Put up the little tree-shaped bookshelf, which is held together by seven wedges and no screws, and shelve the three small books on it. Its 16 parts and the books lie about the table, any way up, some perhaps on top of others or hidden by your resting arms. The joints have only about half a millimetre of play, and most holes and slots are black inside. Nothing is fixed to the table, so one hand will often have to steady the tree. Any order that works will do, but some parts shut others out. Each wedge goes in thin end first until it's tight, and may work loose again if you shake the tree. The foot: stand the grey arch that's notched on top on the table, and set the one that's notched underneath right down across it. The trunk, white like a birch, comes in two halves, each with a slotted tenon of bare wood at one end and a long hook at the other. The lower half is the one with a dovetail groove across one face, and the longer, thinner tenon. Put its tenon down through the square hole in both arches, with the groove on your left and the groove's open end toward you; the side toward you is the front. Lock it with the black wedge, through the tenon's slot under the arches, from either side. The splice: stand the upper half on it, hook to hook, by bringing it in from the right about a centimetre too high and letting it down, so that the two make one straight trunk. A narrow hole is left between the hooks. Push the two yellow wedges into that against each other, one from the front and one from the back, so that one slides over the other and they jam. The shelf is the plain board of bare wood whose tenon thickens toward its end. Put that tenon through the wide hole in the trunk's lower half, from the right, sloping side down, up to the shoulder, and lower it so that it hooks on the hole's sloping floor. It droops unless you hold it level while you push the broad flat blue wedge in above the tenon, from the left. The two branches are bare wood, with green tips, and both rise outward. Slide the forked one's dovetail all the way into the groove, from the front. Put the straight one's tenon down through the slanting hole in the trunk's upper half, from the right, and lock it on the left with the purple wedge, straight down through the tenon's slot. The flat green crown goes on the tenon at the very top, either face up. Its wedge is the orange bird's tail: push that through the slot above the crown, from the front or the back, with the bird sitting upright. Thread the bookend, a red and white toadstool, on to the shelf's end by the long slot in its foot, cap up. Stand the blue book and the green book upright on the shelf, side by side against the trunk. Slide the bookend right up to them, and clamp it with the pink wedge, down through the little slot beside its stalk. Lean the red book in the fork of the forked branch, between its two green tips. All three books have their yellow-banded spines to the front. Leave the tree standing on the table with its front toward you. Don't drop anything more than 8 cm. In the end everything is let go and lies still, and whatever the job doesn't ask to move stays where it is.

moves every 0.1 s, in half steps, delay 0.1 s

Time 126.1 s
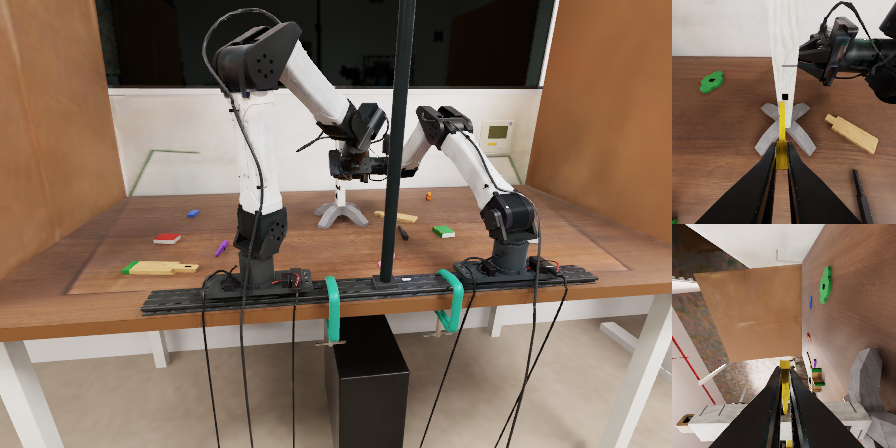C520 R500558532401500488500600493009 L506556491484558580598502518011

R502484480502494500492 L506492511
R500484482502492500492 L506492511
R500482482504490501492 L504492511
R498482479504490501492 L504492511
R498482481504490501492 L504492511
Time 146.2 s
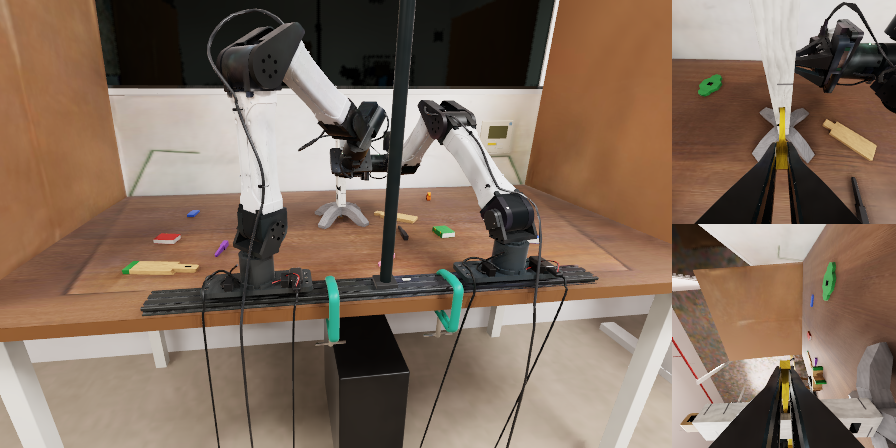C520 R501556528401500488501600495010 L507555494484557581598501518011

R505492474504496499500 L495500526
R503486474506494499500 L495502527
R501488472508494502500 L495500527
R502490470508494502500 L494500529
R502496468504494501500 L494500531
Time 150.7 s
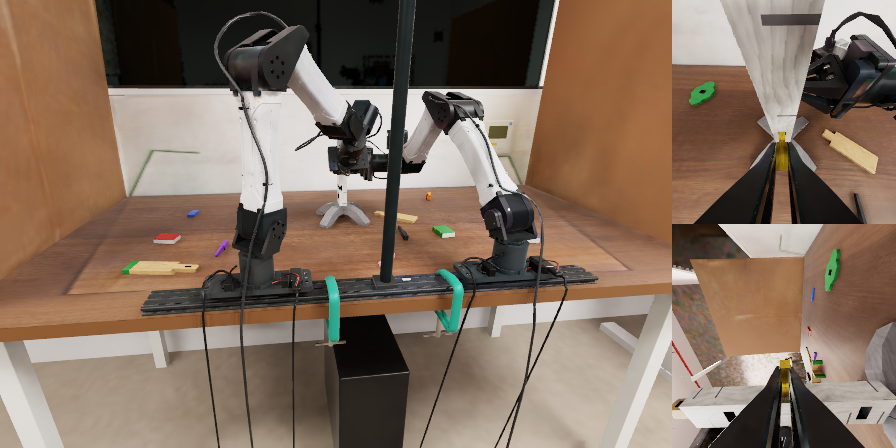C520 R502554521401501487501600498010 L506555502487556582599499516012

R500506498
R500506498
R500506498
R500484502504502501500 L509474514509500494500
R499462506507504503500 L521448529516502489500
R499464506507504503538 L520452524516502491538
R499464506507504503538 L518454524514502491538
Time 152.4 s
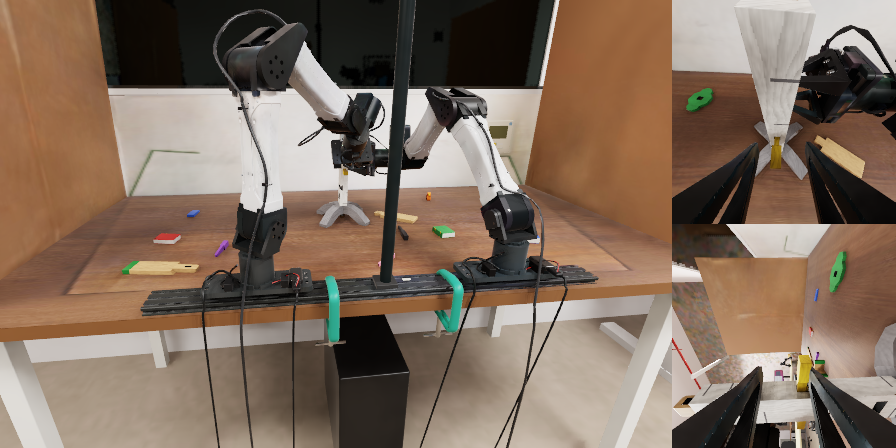C520 R506550521401501488501600499047 L509549502489553584599497515049

R553508490513496494526 L474480422
R534502484519494498512 L476482434
R526490491534492503500 L453498458503496496500
R527482499536494503500 L423522475
R531480500536494503500 L407538478500498500500
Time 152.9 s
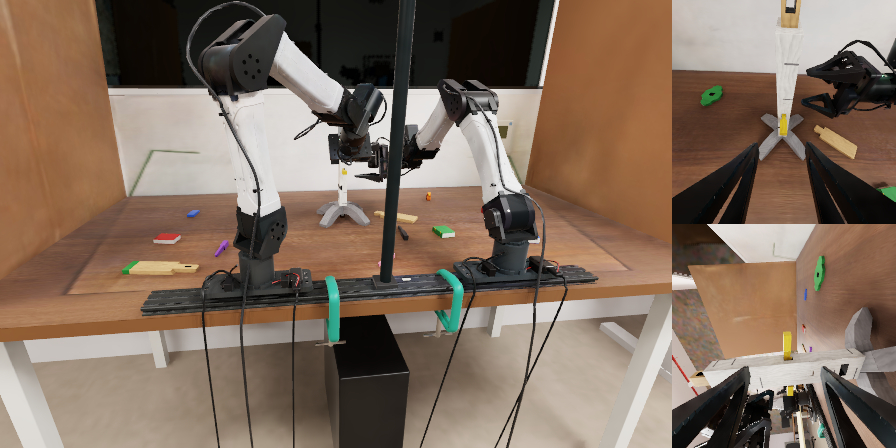C520 R515553521401507489507600497073 L506545492489552585599497515049

R524478501534494505500 L432530485
R531486500540496502500 L440534484495506503500
R538496493542498496500 L436540485493508503500
R546504495548500493500 L420546484493508505500
R550510495554500492500 L421548485493510505500
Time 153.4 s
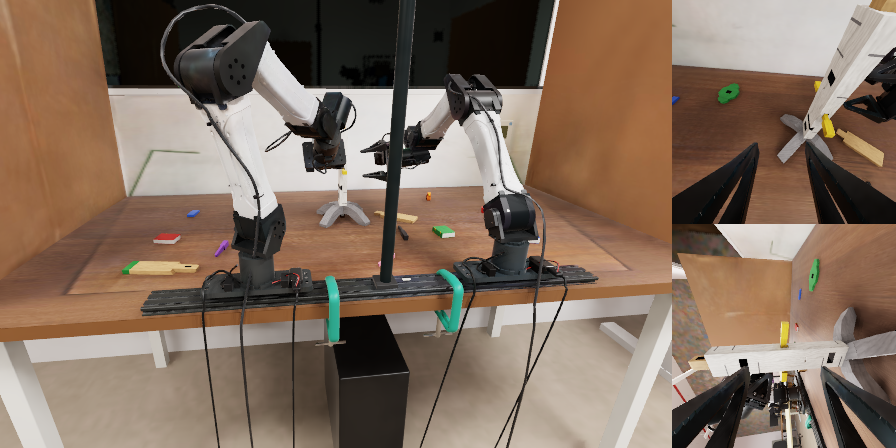C520 R521553520402513489512599507073 L489549491486550585598495519049

R549516489551500490500 L425548485493512505500
R546522484547498489500 L431550487493514505500
R542524484543498488500 L433552487491516504500
R542530482537498487500 L435554487489516504500
R543534480533500488500 L437556488489518502500
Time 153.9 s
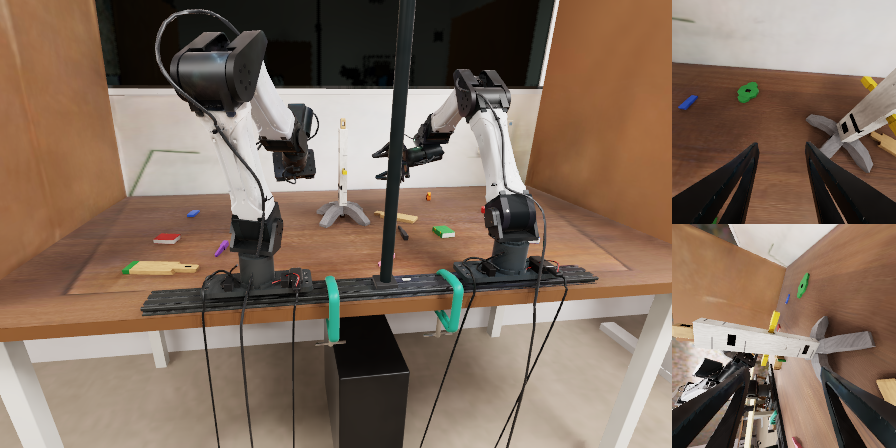C520 R530556519403524495521591535073 L470555491484550585598497521049

R530528481520500492500 L468544488492518500500
R523524484515500495500 L468546488492518500500
R519522485513500494500 L457548492494516501500
R521522484511500496500 L441550490492514500500
R523520486509500496500 L441554490490516500500
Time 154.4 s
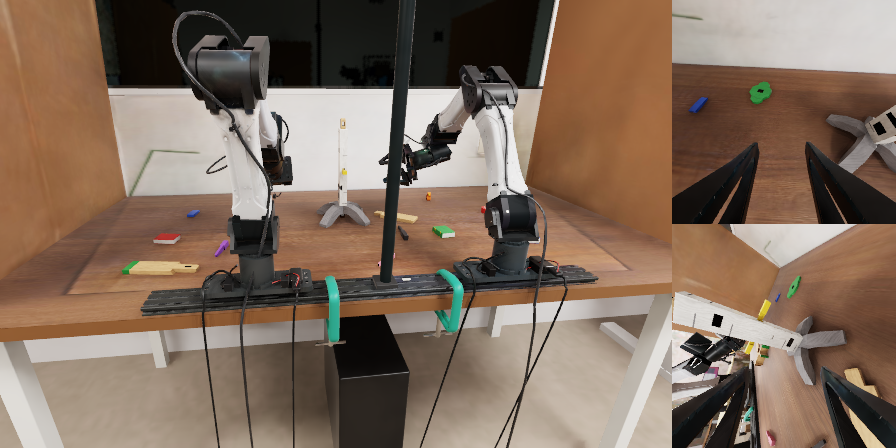C520 R535559517405532499527582550073 L456560492485550585598498519049

R523520486511500496500 L442552493492518498500
R521520484511500496500 L444550493494518499500
R515518485505500497500 L473538493494518497500
R521522484509502496500 L474532495496518497500
R529526479516502493500 L459526502500516498500
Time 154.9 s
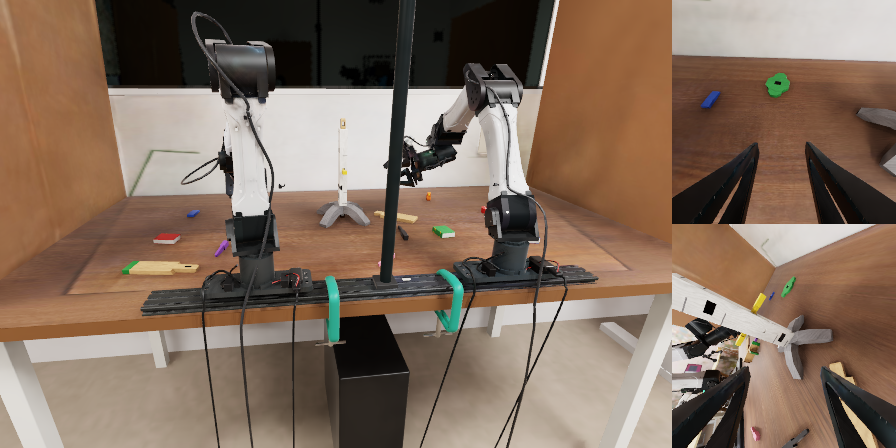C520 R539561516407536503531575558073 L441567492487553584599499516049

R538530475518504489500 L438528506500512498500
R539532475521502488500 L435522512502514498500
R538534473521502488500 L436516514502514498500
R536536470523502488500 L438516514502516498500
R534536470521502488500 L437516512502516500500
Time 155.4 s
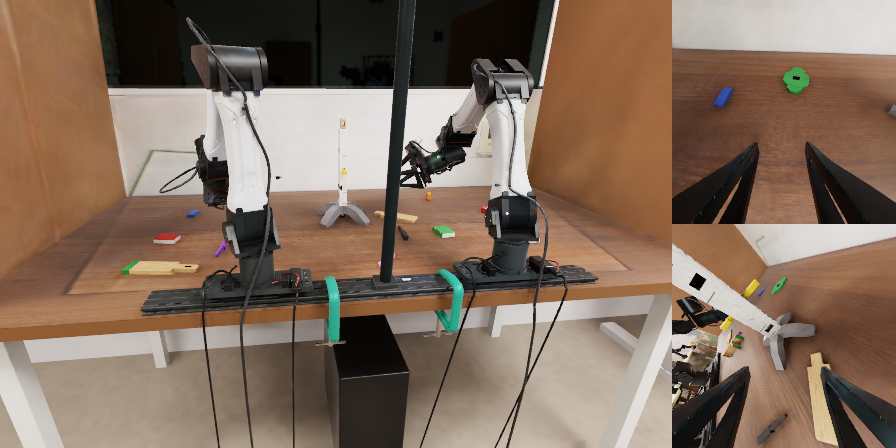C520 R546565514410542513538560571073 L425573493488554583599499515049

R532536470521502488500 L435518510502514500500
R532536470521502488500 L435520508500514500500
R522530472510500492500 L462514505500512498500
R522532472510500492500 L462512507500512498500
R524534472514500491500 L453514509500512498500
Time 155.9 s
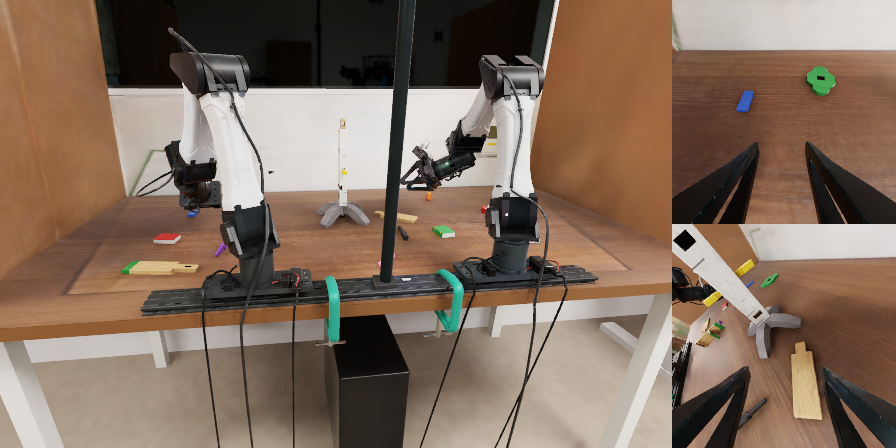C520 R552568512415547522544542580073 L410577496489554583599501513049

R528540469516502489500 L433520511500510498500
R519532473509500494500 L456516504500510498500
R518534473509500494500 L459514510500510498500
R518536473514500492500 L454512517500512498500
R521542467514502489500 L435516522502510498500
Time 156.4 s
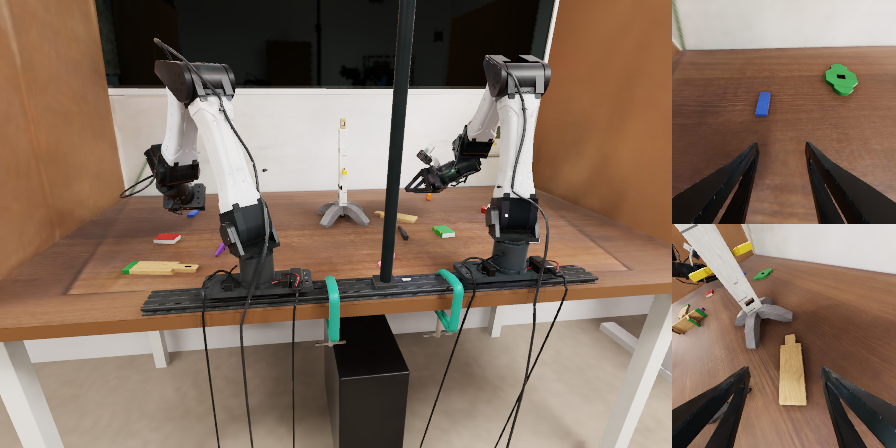C520 R556572510418549531547525585073 L397580499490555583599502511049

R514546468517500487500 L452524538500510498500
R508546469516500489500 L476530550500510498500
R504546470512500490500 L494532554501508496500
R501542472503500494500 L506528542499508496500
R490540480499500496500 L512520523499506494500
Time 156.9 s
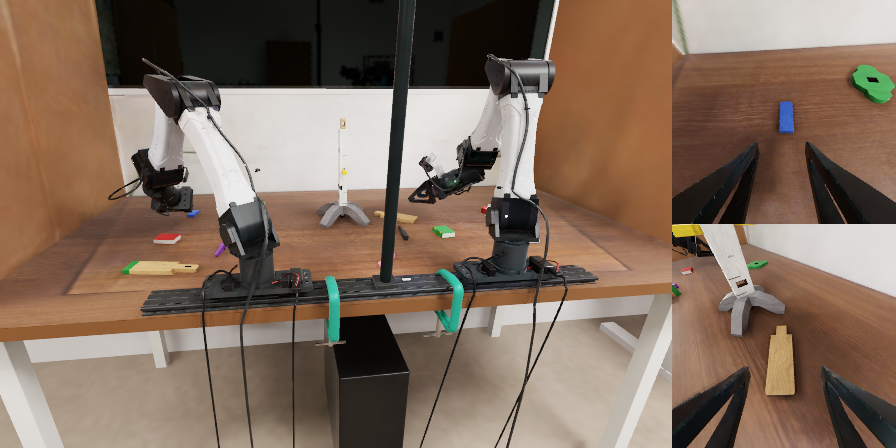C520 R559577508423550541549503587073 L386584508491555583600503508049

R480540486496500499500 L509512508
R476544487492500500500 L508510500
R471552480485498501500 L510510500497502493500
R472560474481500502500 L510512500497502493500
R476560475481500504500 L510512500499502494500
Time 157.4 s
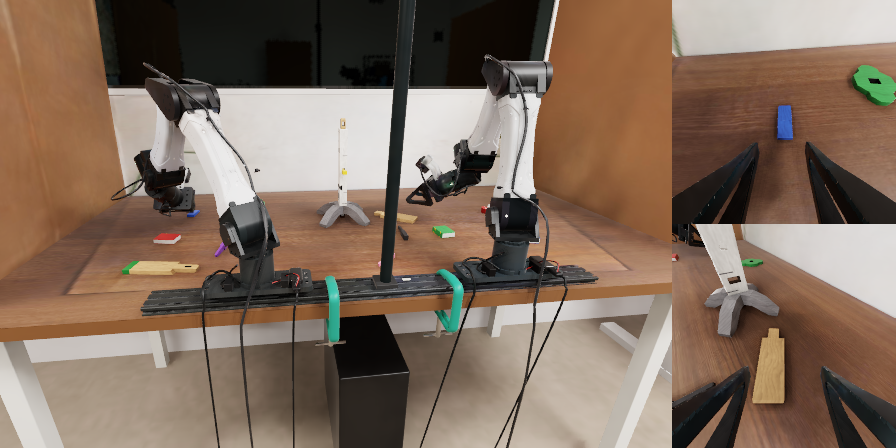C520 R558578511426548546549492587073 L386584510492555583600503507049

R477558473479500504500 L508510500
R477556473479500504500 L508506500
R477554473481500502500 L508502500
R481552472481500504500 L508500500
R486552469479500504500 L506502499
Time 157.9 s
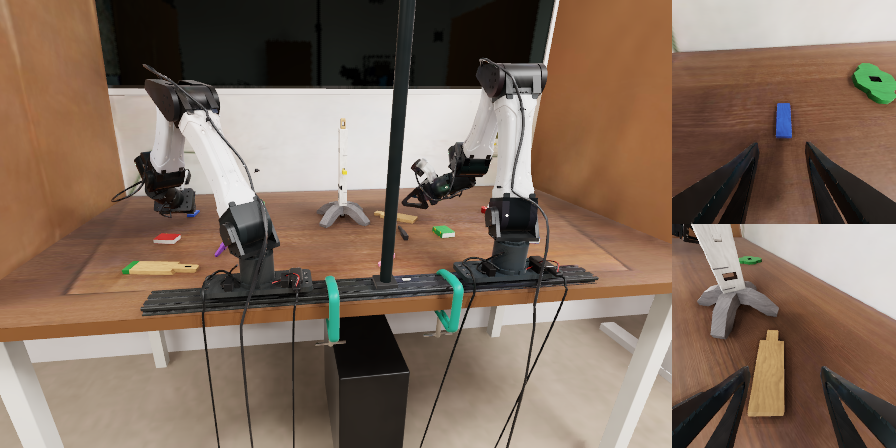C520 R555580513426548548549489587073 L387586510493555583600502507049

R488548467477500504500 L506502499
R488546467479498504500 L504502499
R488544467478498506500 L502502498
R488544467478498506500
R489534471483498505500
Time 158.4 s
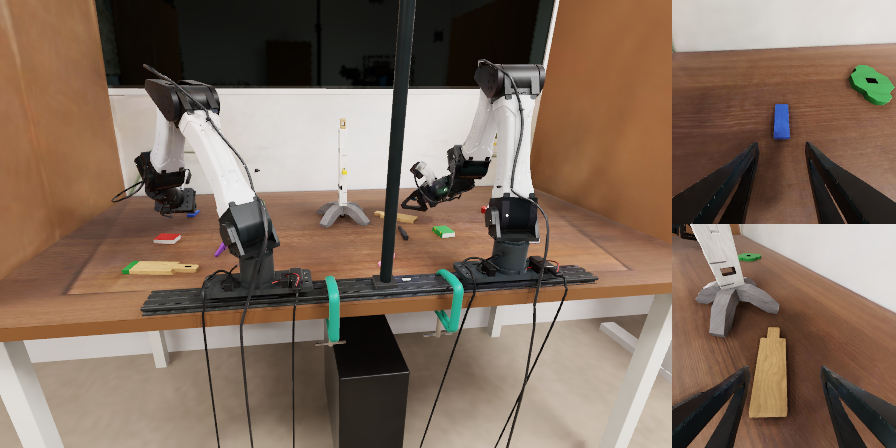C520 R555583512427550546550492587073 L387585510494555583600501506049

R491518482489498504500
R496506491495498503500
R497502495
R497502495
hold
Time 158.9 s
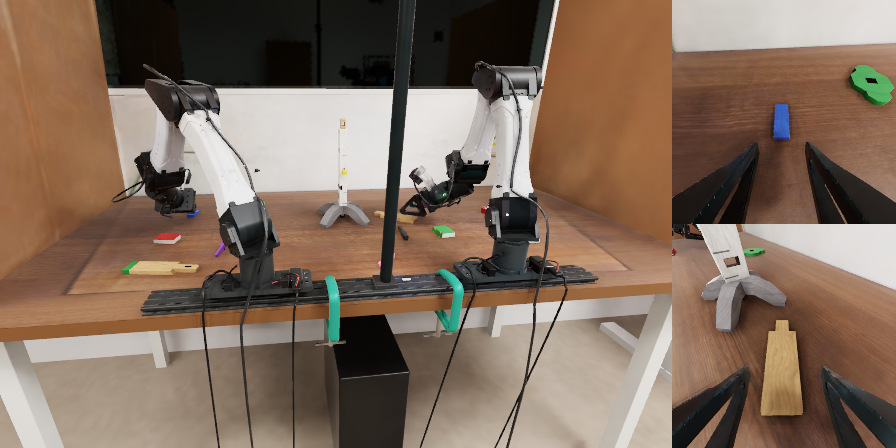C520 R554586509426551543549498587073 L387585510494555583600501506049

hold
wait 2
R482510507 L499514516502498502500
R469518512500500502500 L496522532506498503500
R470518517 L495524534
R479514524 L489518535
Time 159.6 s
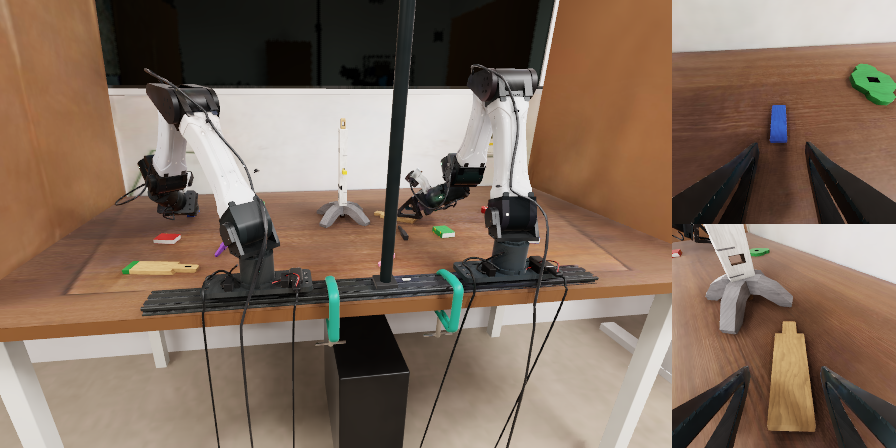C520 R550588508424550540547500588073 L389589512495554584600500505049

R484506531502506498500 L479498537505494507500
R485502536507504497500 L474488538506494509500
R491494537509504498500 L478490530505494507500
R493492537509506498500 L477492526503494507500
R493492537511506498500 L477494524503494507500
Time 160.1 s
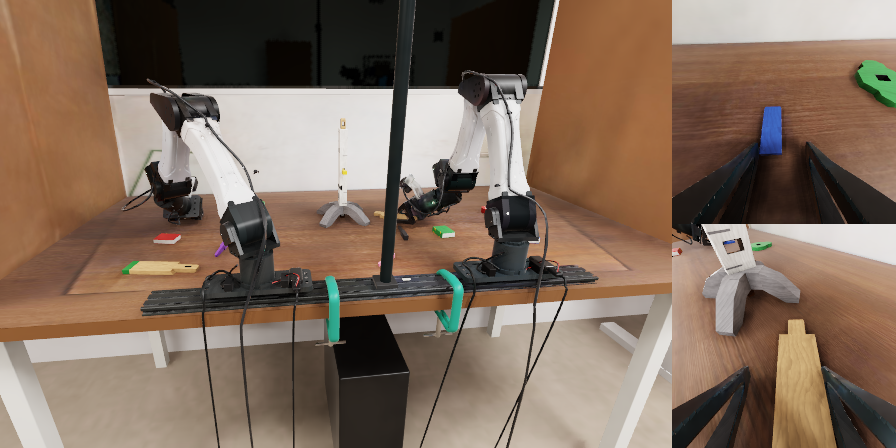C520 R545593508423551538546503589073 L390592517496554584600500505049

R491494537509506498500 L479498524503494507500
R495494534507506497500 L481498523501494506500
R495496534507506497500 L482500521501494504500
R496498532507506497500 L482502519501494504500
R499498528507506497500 L483502513499494504500
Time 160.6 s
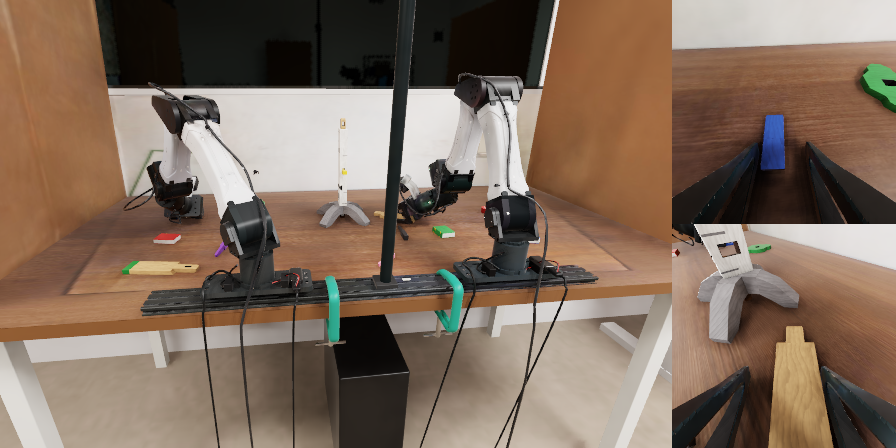C520 R543593510423550539546502589073 L389592520495553585600501505049

R503498525505506495500 L484502509499496504500
R506498524505506495500 L484502507499496504500
R506496524505506495500 L484502507499496504500
R506496524505506495500 L484502507499496504500
R504496519505504497500 L489502504
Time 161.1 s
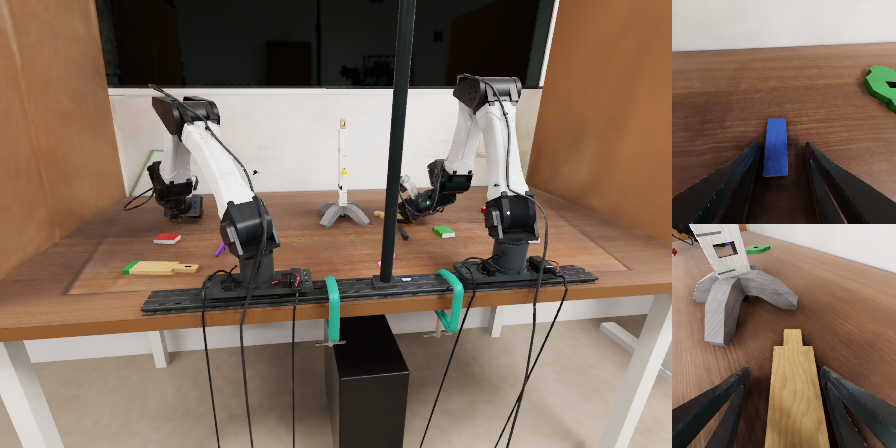C520 R543593512423550540547501588073 L388592521494552585600501506049

R504496513 L491500502
R500496508 L494500501
R501496504 L496500499
R500496502
hold
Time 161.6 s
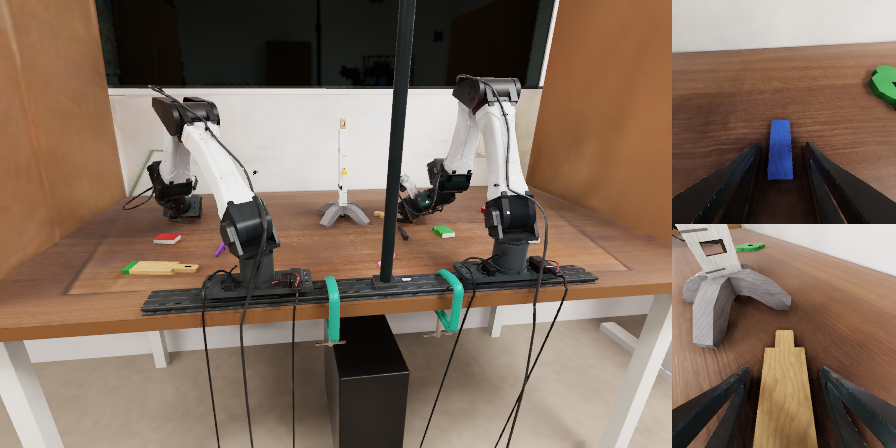C520 R543593514425551542549499587073 L387593521493552585600502507049

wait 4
R500498502500500500460 L500500500500500500461
R500498502500500500460 L500500500500500500461
R500498500500500500481 L500500500500500500483
R500498500500500500490 L500500500500500500490
R500500500500500500490 L500500500500500500490
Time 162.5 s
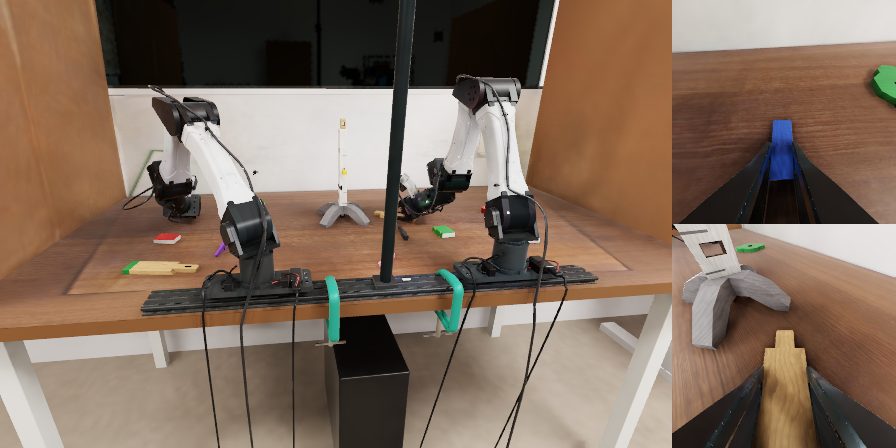C520 R543593514425551542549499587043 L387593521493553585600502507021

R500500498500500500490 L500500500500500500490
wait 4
R500470500 L500470500
R500440500502500500490 L500440500502500502490
R505414505506492501490 L500414492504506503490
R507398516513484505490 L498392487507514505490
R497418518513470505490 L513388498513524509490
R491444515511460504490 L527390509518530512490
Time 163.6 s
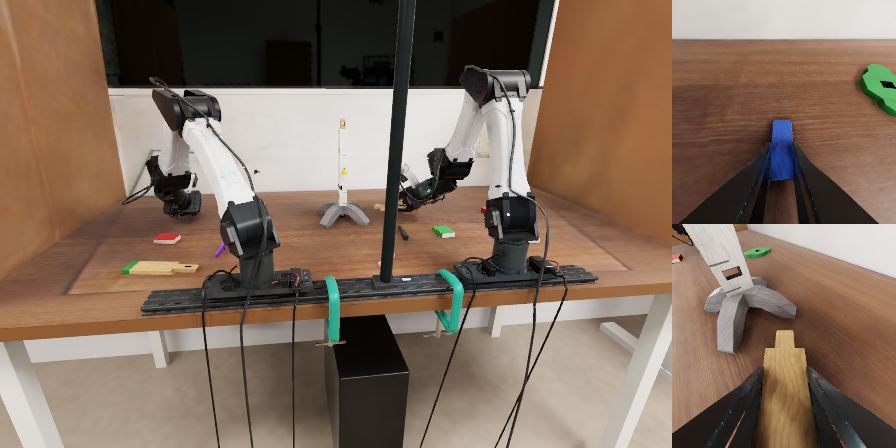C520 R543585512423554535544505589043 L389590518497559581600497505021

R476456508516450503490 L540400514520534512490
R464464505519446506490 L550410514518536510490
R467476504519448506490 L566422505517540507490
R470480506519454506490 L582430498515544505490
R474482507521460506490 L582436496515544505490
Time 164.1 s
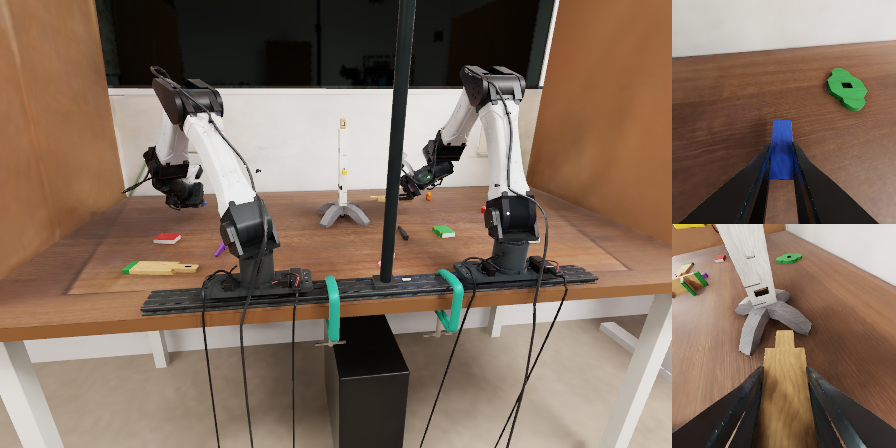C520 R540578513416554512518508598043 L396584517510558581599497490021

R466484506519460508490 L591440491515546505490
R459486502515456507490 L598442489517550505490
R463490501515464507490 L583442494517542505490
R445492499519468508490 L584440498521544506490
R428492492513470509490 L591444495520546504490
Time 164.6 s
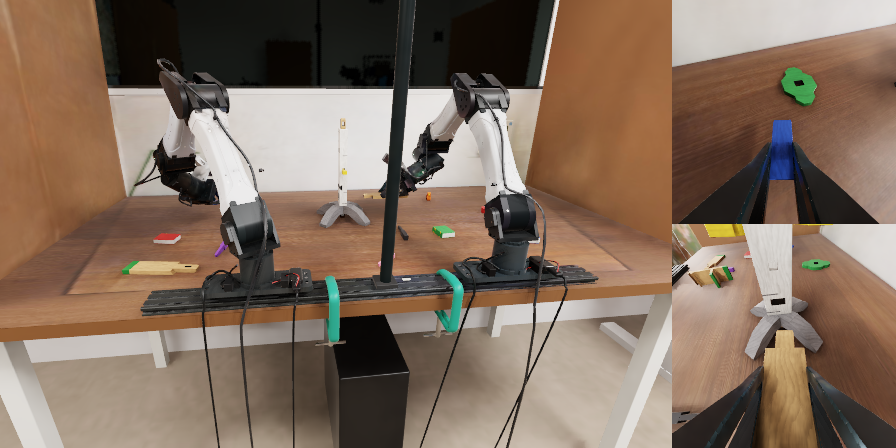C520 R534576514415553494495503600043 L412581515529558576594495467021

R433494489507476507490 L578446497520540504490
R457498490503486507490 L581442502523542507490
R487500495501494504490 L586438500525546507490
L571436504526538505490
L570438506526538505490
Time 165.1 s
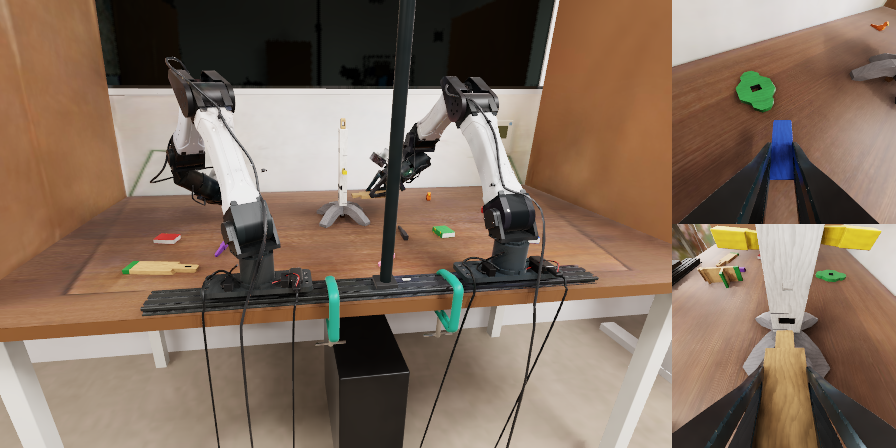C520 R526576513416552487484499599043 L427581512547558566584493446021

L577442503524540503490
L570442506524538505490
L576440509528540503490
L580444505526540501490
L573446504524536501490
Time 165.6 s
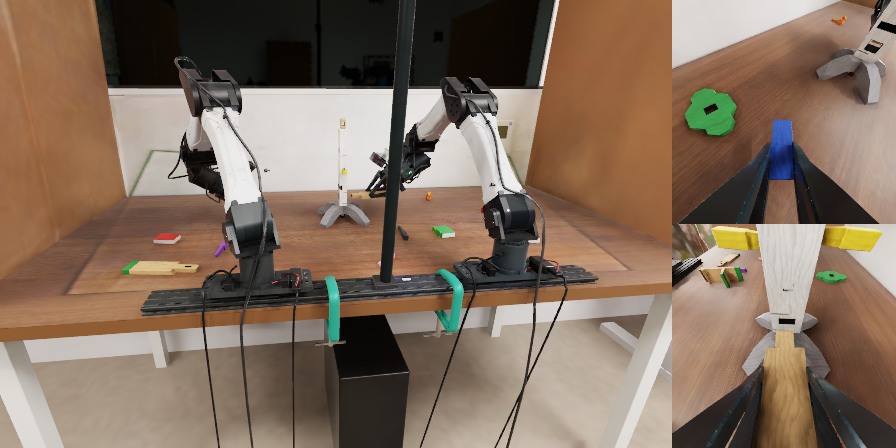C520 R525576513415551486483499599043 L442580509561558555571493429021

L579448503524538501490
L581450502525538499490
L575454504523536496490
L578456505523536496490
L582462506523536496490
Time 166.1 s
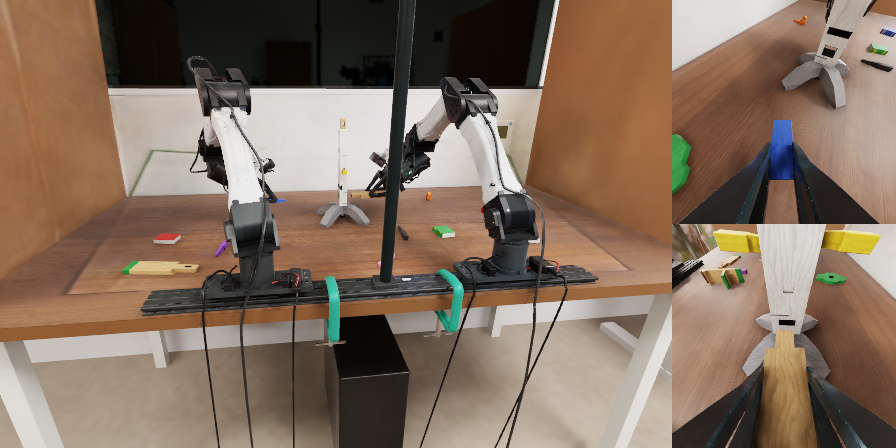C520 R525575513415551486483499598043 L458578507571557541553496415021

L579470503520534494490
L583474502516534493490
L581476502516534491490
L581476504516532491490
L556476507516522491490
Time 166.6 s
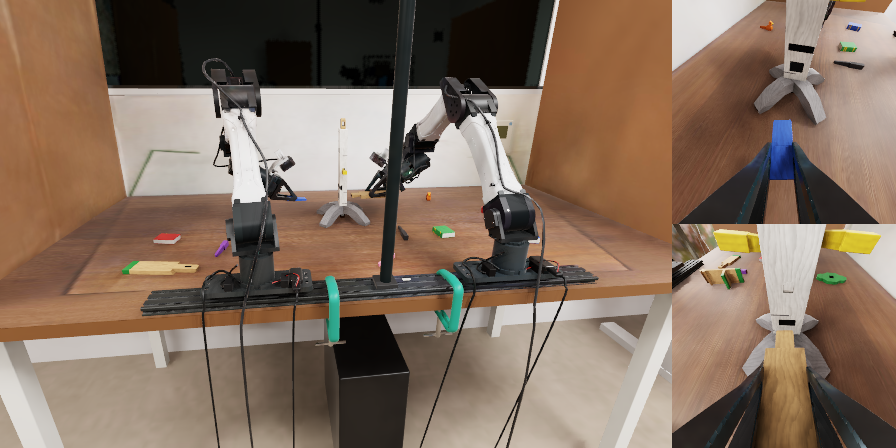C520 R525575513415551486483499598044 L473576505579556525532498405021

L545476509514516491490
L541476510512512490490
L545476511510512490490
L545476511508510489490
L537476509508508489490
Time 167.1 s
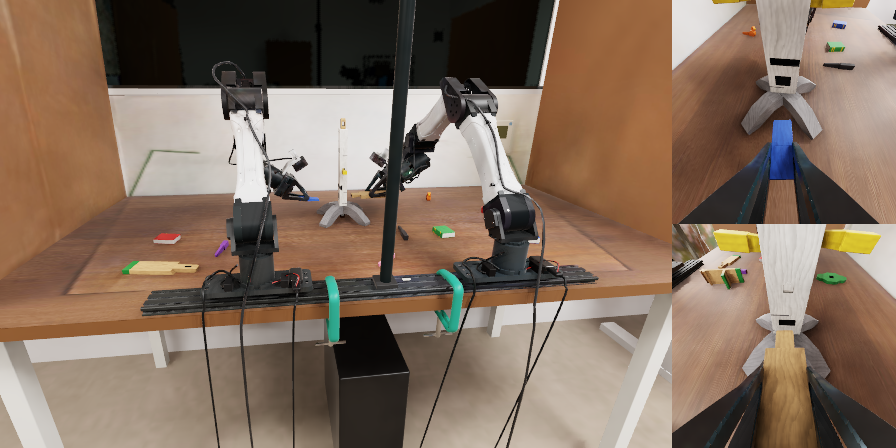C520 R525575513415551486483499598044 L482576506581556519522500403021

L531476508508506489490
L527478509506504489490
L527478509506504489490
L529478510506504489490
L527476509506504489490
